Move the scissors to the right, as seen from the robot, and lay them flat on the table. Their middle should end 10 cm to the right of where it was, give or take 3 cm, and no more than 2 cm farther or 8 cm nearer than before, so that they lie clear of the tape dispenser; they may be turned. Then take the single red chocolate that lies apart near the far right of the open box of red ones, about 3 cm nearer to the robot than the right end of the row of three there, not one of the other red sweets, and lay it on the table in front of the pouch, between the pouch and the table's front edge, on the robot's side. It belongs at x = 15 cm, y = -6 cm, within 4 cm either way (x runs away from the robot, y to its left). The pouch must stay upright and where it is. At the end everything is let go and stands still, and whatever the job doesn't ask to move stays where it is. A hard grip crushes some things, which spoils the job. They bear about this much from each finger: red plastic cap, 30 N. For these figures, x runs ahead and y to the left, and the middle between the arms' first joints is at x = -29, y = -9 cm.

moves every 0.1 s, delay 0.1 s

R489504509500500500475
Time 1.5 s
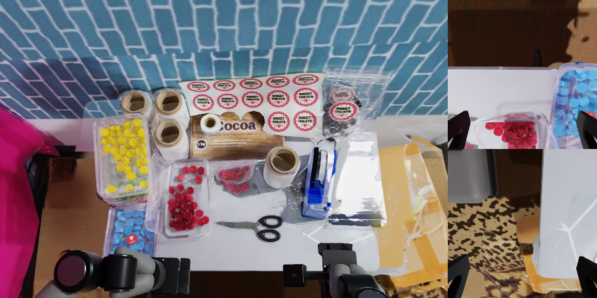C569 R550711254500600497503503600089e603622202 L461708257505600501400505502090e398653198

R478507520501500500475 L497500501
R471508522501499500486 L497500501
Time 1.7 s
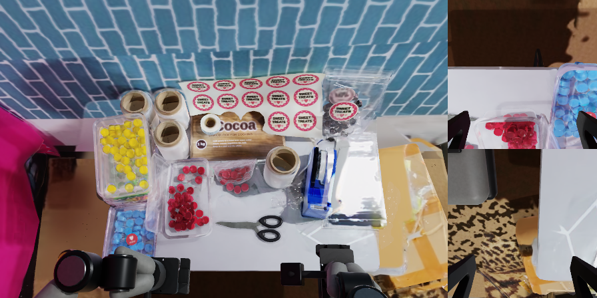C569 R548712256500600497503503600070e602625205 L461708257505600501400505502090e398653198

R471507524
R472508524501499500500
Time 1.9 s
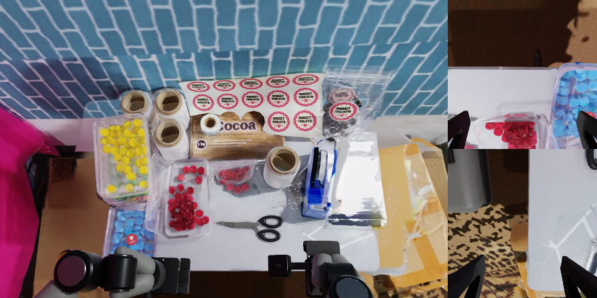C569 R542714260501600498502502600063e599629211 L461708257505600501400505502090e398653198

R470507526e478514529
R479503518e484507519
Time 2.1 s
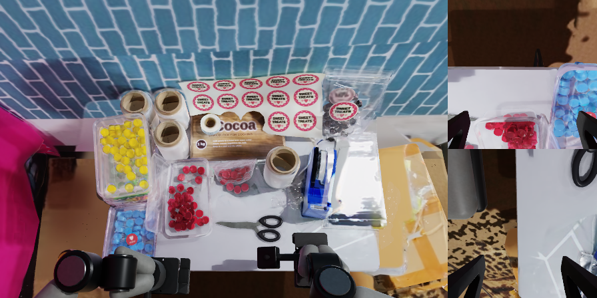C569 R537716265501600498502502600063e595633216 L461708257505600501400505502090e398653198

R480502518
R477507520501499500500
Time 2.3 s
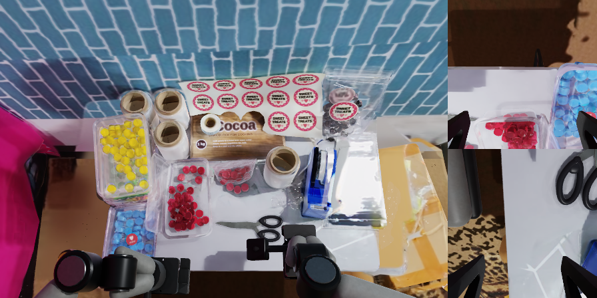C569 R532717269500600498501502600063e591635221 L461708257505600501400505502090e398653198

R471509524
R478505516
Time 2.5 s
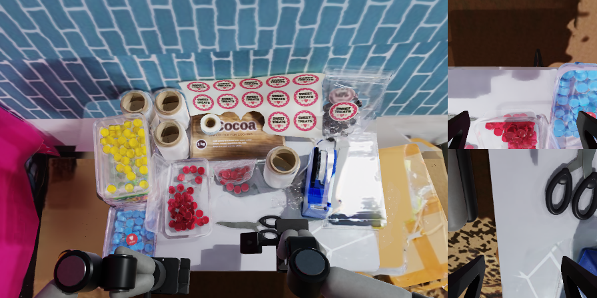C569 R530718271501600498501502600063e589636223 L461708257505600501400505502090e398653198

R479507515
R477511520501500500500
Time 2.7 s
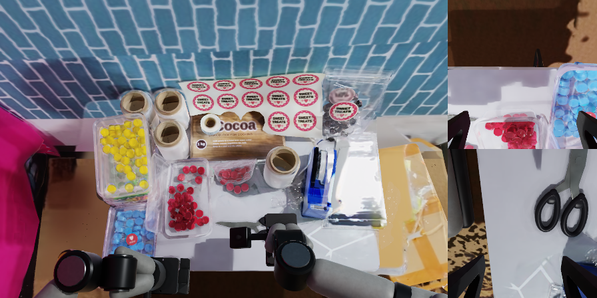C569 R524720275500600499500501600063e584639228 L460708257505600501400505502090e398653198

R475513522
R478509514
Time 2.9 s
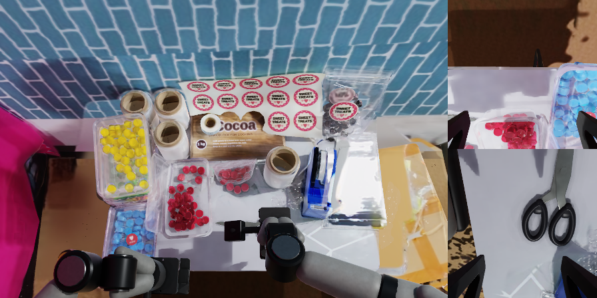C569 R520723279501600499500501600063e580642231 L460708257505600501400505502090e398653198

R485509511501499501500
R488511510
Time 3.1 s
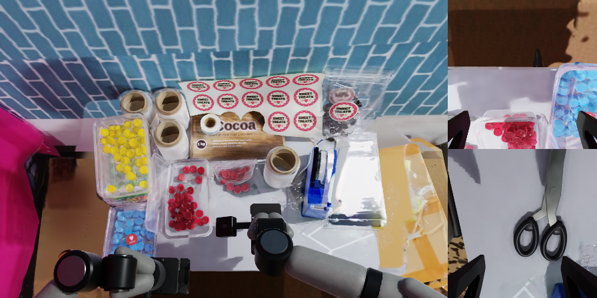C569 R516725282501600499500501600063e576644233 L460708257505600501400505502090e398653198

R490511509
R491508508
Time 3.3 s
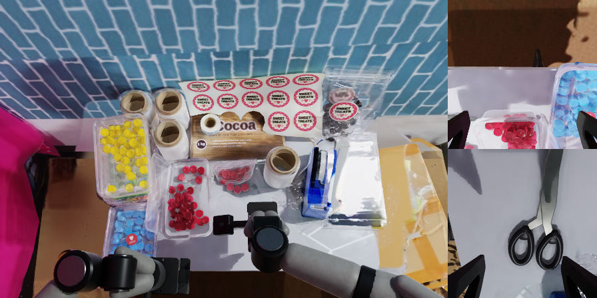C569 R515727283501600499499501600063e574646234 L460708257505600501400505502090e398653198

R493506508
R495505507
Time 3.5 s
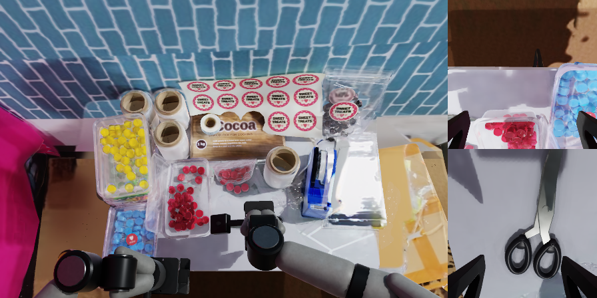C569 R513729284501600499499501600063e572647234 L460708257505600501400505502090e398653198

R495504506
R495503506
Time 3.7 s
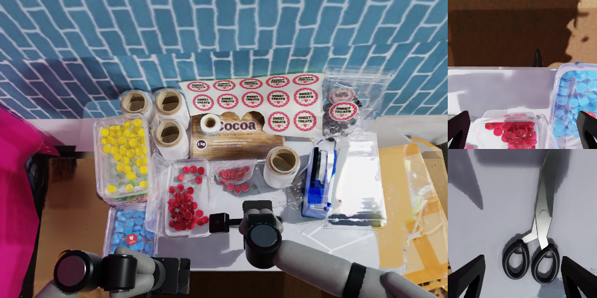C569 R513730284501600499499501600063e571648235 L460708257505600501400505502090e398653198

R495503507
R496503506
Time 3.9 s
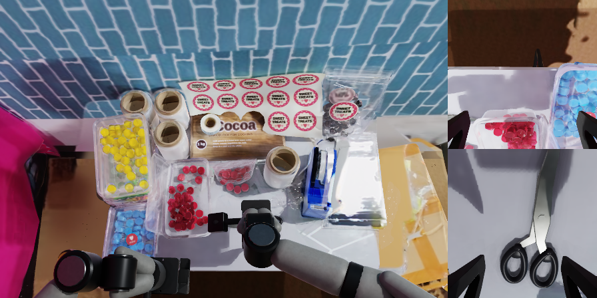C569 R512731285501600499499501600063e570649235 L460708257505600501400505502090e398653198

R497503506
R498501505
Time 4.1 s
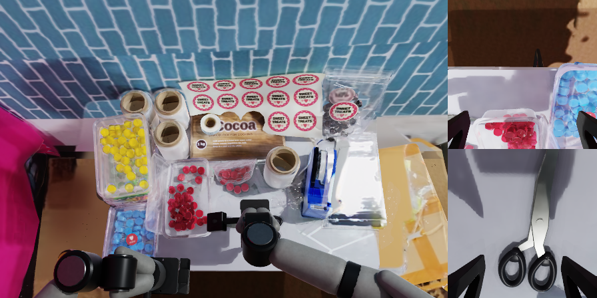C569 R511732285501600499499501600063e570649235 L460708257505600501400505502090e398653198

R499499505
R499499504
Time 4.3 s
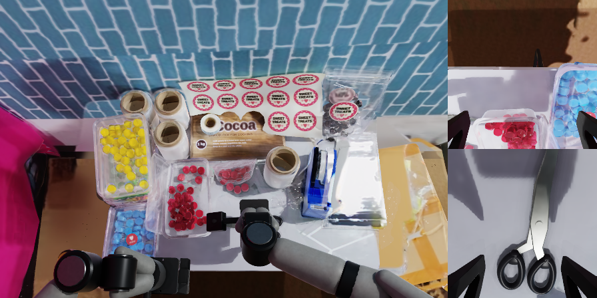C569 R511732285501600499499501600063e569650235 L460708257505600501400505502090e398653198

R499499504
R499499504
R500499504
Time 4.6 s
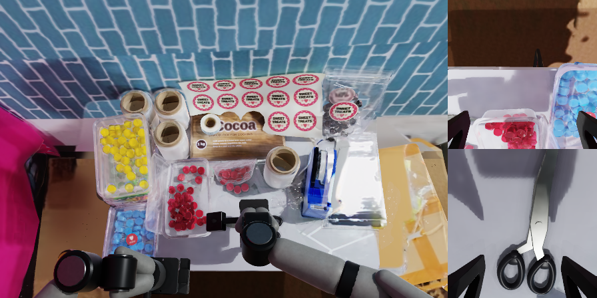C569 R511732285501600499499501600063e569650235 L460708257505600501400505502090e398653198

R500499503
hold
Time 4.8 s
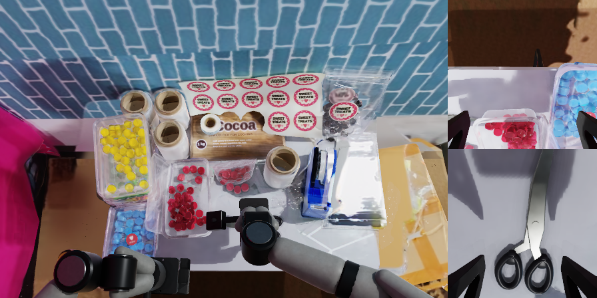C569 R511732286501600500499500600063e569650235 L460708257505600501400505502090e398653198

hold
hold
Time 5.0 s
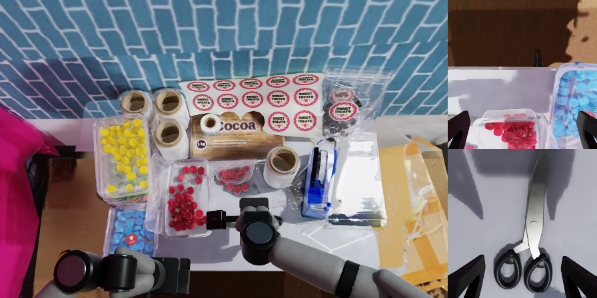C569 R511732286501600500499500600063e569650235 L460708257505600501400505502090e398653198

hold
R498502500500499500491
R497503500500500500491
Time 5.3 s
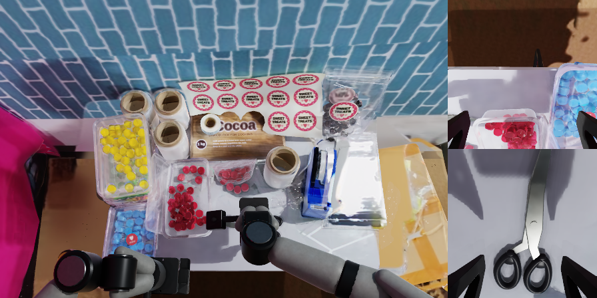C569 R511732287500600500499500600061e569650235 L460708257505600501400505502090e398653198

R496504500500500500495
R496504500
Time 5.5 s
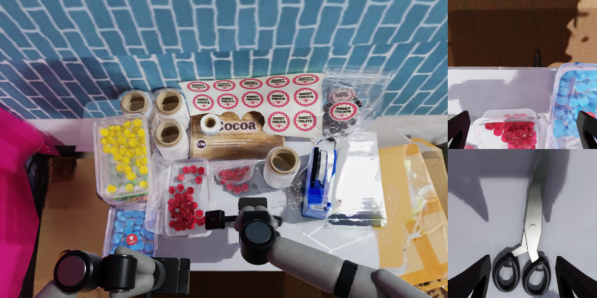C569 R510732287500600500499500600054e568650236 L460708257505600501400505502090e398653198

R496504500
R496504500500501500500
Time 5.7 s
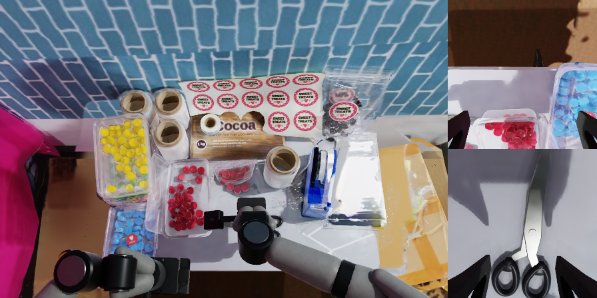C569 R509733287500600500499500600054e568651236 L460708257505600501400505502090e398653198

R496505500
R496505500
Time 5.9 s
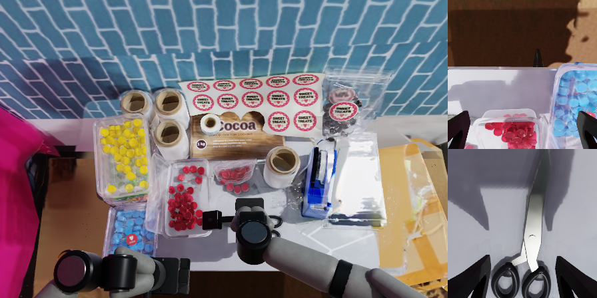C569 R508734287500600500499500600054e567652236 L460708257505600501400505502090e398653198

R496504500
R496503501500502500500
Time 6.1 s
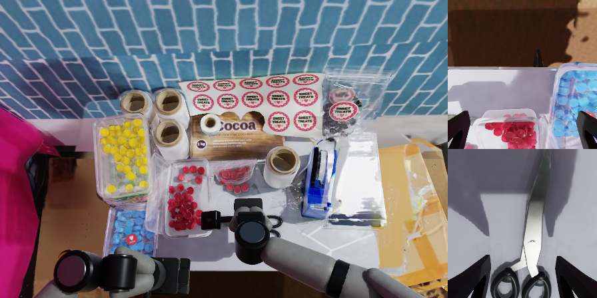C569 R507735287500600500499500600054e566653236 L460708257505600501400505502090e398653198

R497504501
R497504500
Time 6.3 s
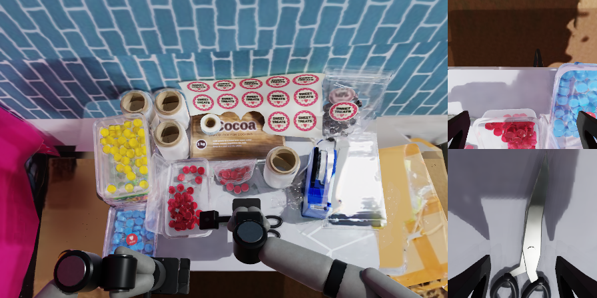C569 R506736287500600500499500600054e565653236 L460708257505600501400505502090e398653198

R499503499
R500503500
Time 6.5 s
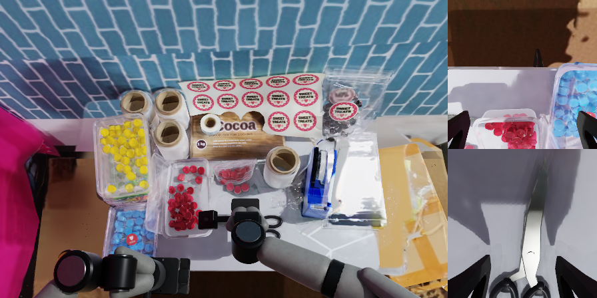C569 R505737287500600500500500600054e564654236 L460708257505600501400505502090e398653198

R502505500
R501506500
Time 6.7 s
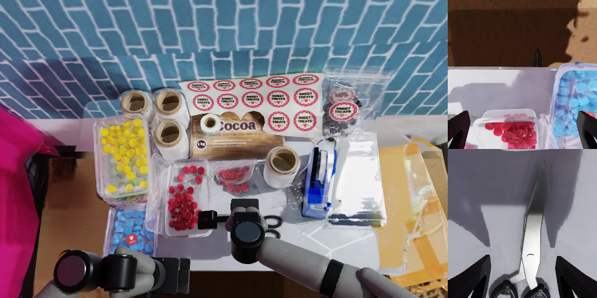C569 R505737287500600500500500600054e564654236 L460708257505600501400505502090e398653198

R501506500
R501506500
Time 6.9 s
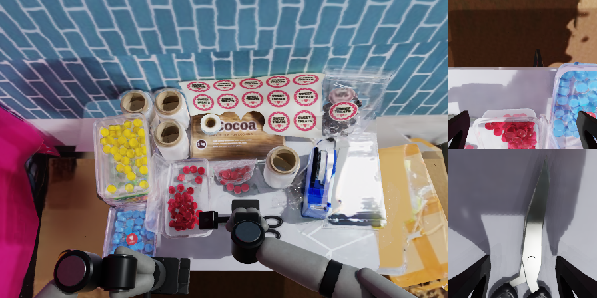C569 R506739287500600500501500600054e564655236 L460708257505600501400505502090e398653198

R500504500
R500504500
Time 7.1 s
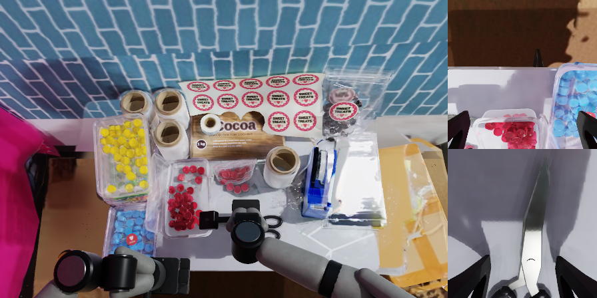C569 R506739287500600500501500600054e563655236 L460708257505600501400505502090e398653198

R499504500
R500505500
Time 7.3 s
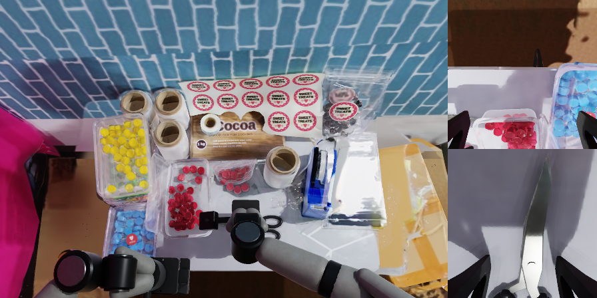C569 R506740287500600500501500600054e563656236 L460708257505600501400505502090e398653198

R500500500
hold
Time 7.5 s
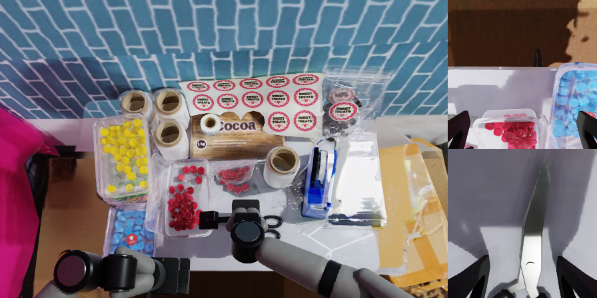C569 R506740287500600500501500600055e563656236 L460708257505600501400505502090e398653198

hold
R501499499
R501498498
R501499499
hold
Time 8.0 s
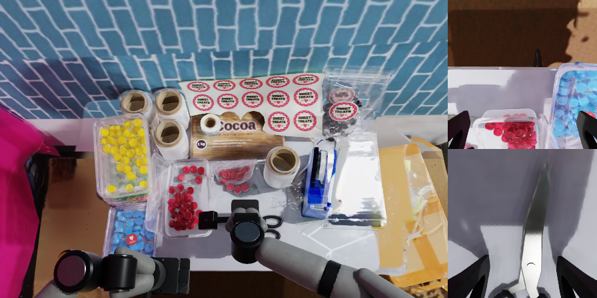C569 R505740287500600500501500600055e563656236 L460708257505600501400505502090e398653198

R503500499500501499460
R502500499500501499460
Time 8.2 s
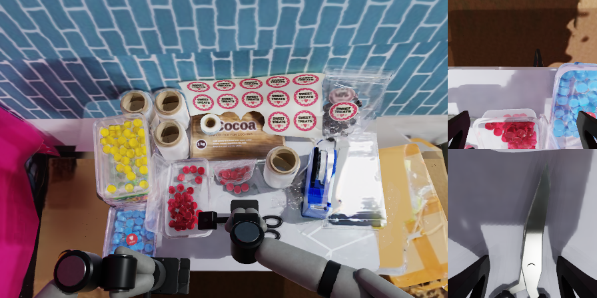C569 R505740287500600500501500600048e563656236 L460708257505600501400505502090e398653198

R502501499500500499475
R502501500500501500489
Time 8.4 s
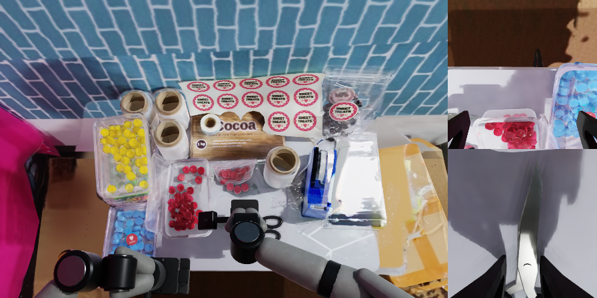C569 R505740287500600500501500600027e563656236 L460708257505600501400505502090e398653198

R501495500500501500489
R502491499499500499489
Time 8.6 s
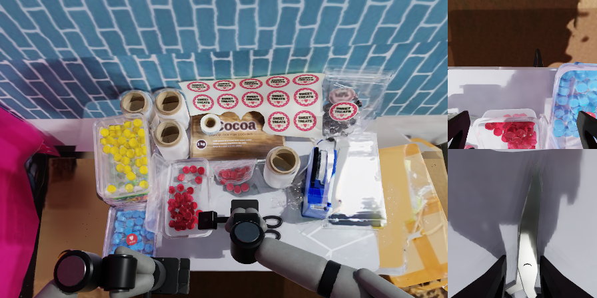C569 R505740287500600500501500600027e563656236 L460708257505600501400505502090e398653198

R501483499
R500475500
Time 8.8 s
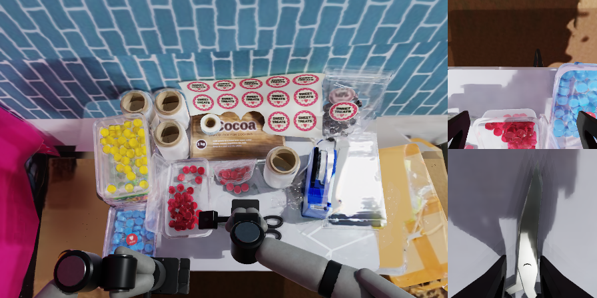C569 R506739287500600500501500600027e563656236 L460708257505600501400505502090e398653198

R500483500
R501494499
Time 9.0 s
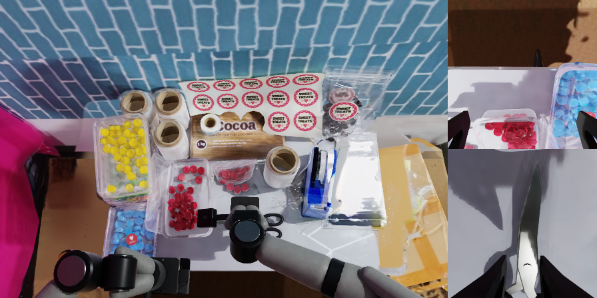C569 R505734288500600501501499600027e564653237 L460708257505600501400505502090e398653198

R502501497
R502502497
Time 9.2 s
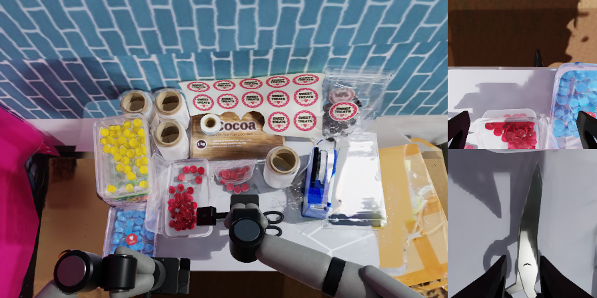C569 R505732289500600502501498600027e564651237 L460708257505600501400505502090e398653198

R501502496
R501502496
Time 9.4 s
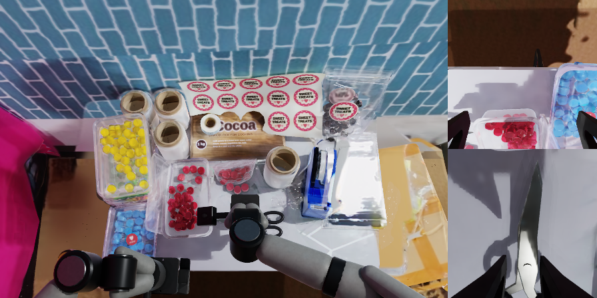C569 R505732289500600501501499600027e564651237 L460708257505600501400505502090e398653198

R501501498
hold
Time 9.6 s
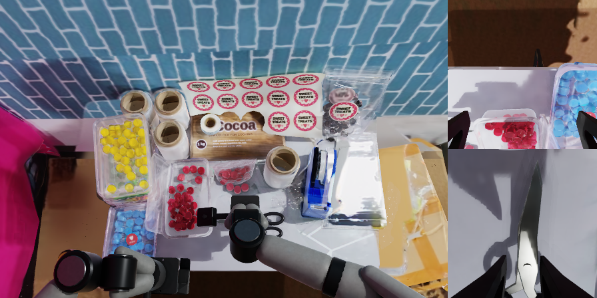C569 R506732288500600501501499600027e564651237 L460708257505600501400505502090e398653198

hold
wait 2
R511500494 L503502515502501499460
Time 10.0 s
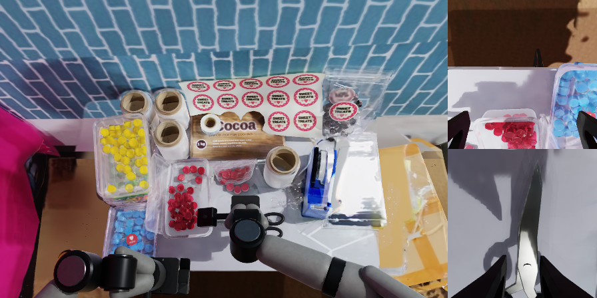C569 R506732288500600500501500600027e565651237 L460708257505600501400505502090e398653198

R523500489 L506505530504503498460
R527501489 L507505531504503498460
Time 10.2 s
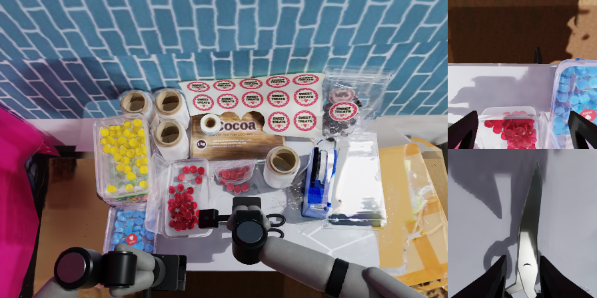C569 R508732286500600500501500600027e567651236 L460709260505600502400505503065e399655199

R528501491 L510502531505503498478e511501522
R526500489 L509503535506504498494e512497524
